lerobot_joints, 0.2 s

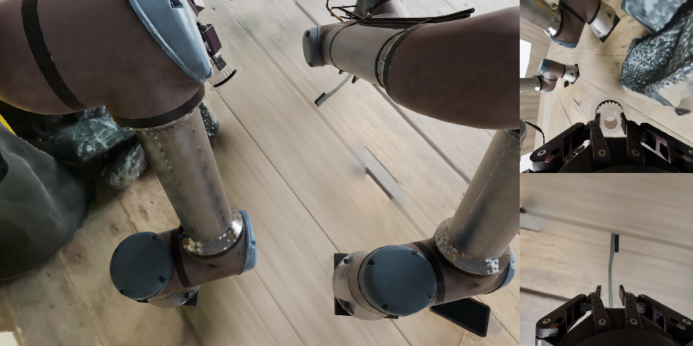R joints -74 -114 -110 -47 91 56, 566 -204 28, -1 0 -100, 64 76 -1, 40. L joints -71 -113 -92 -106 69 58, 488 151 147, -46 -54 -71, 32 64 -70, 43. Camera -43 -3 859, 34 4 -94, 6 -100 -2
{"right_j1.pos": -74.0, "right_j2.pos": -113.7, "right_j3.pos": -110.3, "right_j4.pos": -46.5, "right_j5.pos": 90.6, "right_j6.pos": 56.4, "right_grip.pos": 45, "left_j1.pos": -71.0, "left_j2.pos": -113.3, "left_j3.pos": -91.9, "left_j4.pos": -105.6, "left_j5.pos": 69.3, "left_j6.pos": 57.9, "left_grip.pos": 49}

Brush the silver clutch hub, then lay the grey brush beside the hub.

{"right_j1.pos": -74.0, "right_j2.pos": -109.9, "right_j3.pos": -108.3, "right_j4.pos": -52.0, "right_j5.pos": 90.6, "right_j6.pos": 56.4, "right_grip.pos": 92, "left_j1.pos": -71.0, "left_j2.pos": -113.3, "left_j3.pos": -91.9, "left_j4.pos": -105.6, "left_j5.pos": 69.3, "left_j6.pos": 57.9, "left_grip.pos": 4}
